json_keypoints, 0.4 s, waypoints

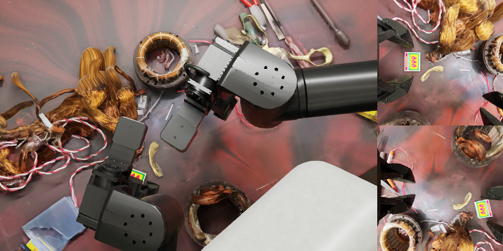R 373 -85 59, 0 0 -100, 85 53 0, 26. L 319 112 19, 18 -18 -97, -71 -70 0, 66. Camera 159 63 1154, 18 -9 -98, -43 -90 0
{"right": {"points": [372.3, -84.5, 179.1, 353.1, -96.9, 59.1, 392.5, -72.2, 59.2]}, "left": {"points": [297.7, 134.3, 135.1, 288.6, 82.0, 19.2, 350.1, 142.2, 19.2]}}

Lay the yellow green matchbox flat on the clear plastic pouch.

{"right": {"points": [372.1, -84.3, 179.1, 353.2, -96.6, 59.0, 392.1, -72.1, 59.1]}, "left": {"points": [298.2, 133.4, 128.2, 301.0, 92.5, 12.3, 339.3, 130.2, 12.4]}}
